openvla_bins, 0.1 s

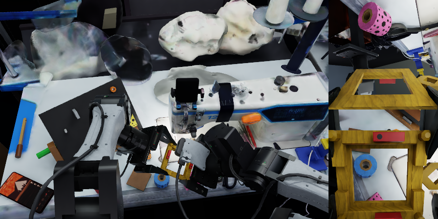R 66 150 728, -59 16 79, 30 -87 39, 97. L 9 132 725, 76 48 44, 30 -86 41, 81. Camera 820, 0 -58 -81

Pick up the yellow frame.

130 127 125 128 128 128 255 128 128 128 128 128 128 175
